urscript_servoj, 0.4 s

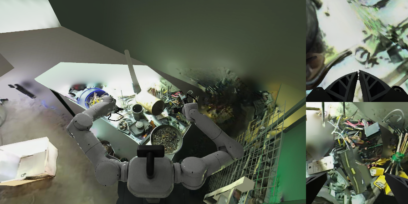R joints -32 -28 45 -120 144 51 -83, 468 -215 223, 59 6 -81, 14 -99 3, 89. L joints 155 49 -120 -80 -142 31 17, 550 317 49, 35 0 -94, -1 -100 0, 12. Camera -177 -29 1273, 56 3 -83, 2 -100 -2
servoj([-0.5647, -0.4867, 0.7842, -2.0976, 2.5160, 0.8866, -1.4442]) # right
rq_move(1) # right
servoj([2.7040, 0.8580, -2.1024, -1.3933, -2.4725, 0.5472, 0.2986]) # left
rq_move(221) # left

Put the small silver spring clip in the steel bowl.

rq_move(2) # right
servoj([2.6058, 0.8272, -2.0980, -1.5280, -2.5031, 0.5516, 0.3760]) # left
rq_move(255) # left
